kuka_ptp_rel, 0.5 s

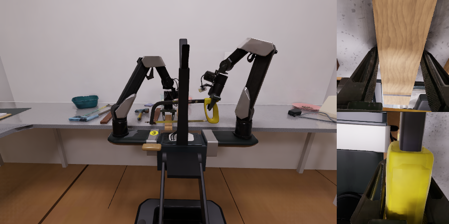R joints 50 77 -37 32 8 -41, 96 -170 132, -2 31 -95, 100 3 -1, 25. L joints -54 122 -63 30 2 -57, 178 73 16, -7 -1 -100, 4 -100 1, 45. Camera -787 40 389, 95 3 -31, 4 -100 0

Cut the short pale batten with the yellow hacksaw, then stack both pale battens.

R: PTP_REL {A1 1.59, A2 2.46, A3 1.24, A4 -1.57, A5 -2.58, A6 1.16}
R: GRIP(14.3)
L: GRIP(0.0)
